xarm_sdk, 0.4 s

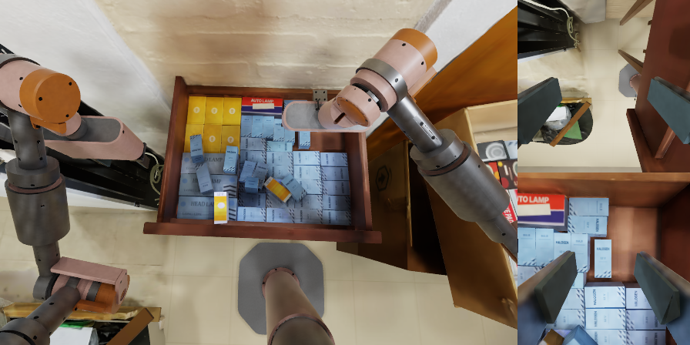R 537 0 82, 35 0 -94, -1 -100 0, 49. L 437 408 88, -6 1 -100, -2 -100 -1, 78. Camera 294 106 618, 23 2 -97, 2 -100 -2
right.set_servo_cartesian([537.2, 0.4, 82.0, 179.8, -20.8, -0.3])
right.set_gripper_position(537)
left.set_servo_cartesian([437.3, 407.7, 87.5, -179.3, 3.2, -1.1])
left.set_gripper_position(849)

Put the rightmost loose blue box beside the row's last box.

finish()
